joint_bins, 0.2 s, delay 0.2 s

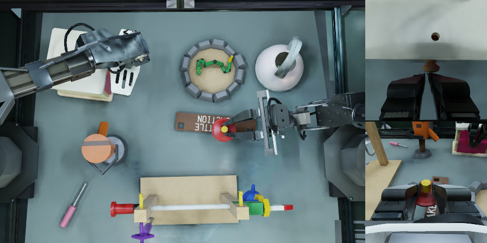R joints -35 6 67 136 61 -167, 76 -115 89, -10 95 -29, 100 9 -3, 15. L joints 30 25 2 11 79 -148, 221 148 57, 3 33 -94, 99 -13 -2, 2. Camera 2 -8 858, 12 0 -99, -1 -100 0

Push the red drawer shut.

109 121 135 113 131 131 0 128 128 128 128 128 128 6
